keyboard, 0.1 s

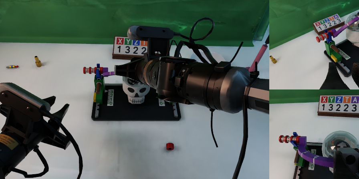R 24 373 404, -21 61 76, 98 15 15, 22. L -152 385 294, 32 31 90, 88 25 -40, 25. Camera 537, 2 75 67, 100 -3 0

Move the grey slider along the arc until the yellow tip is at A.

R> d3 f1 w1 q1 j1 x12
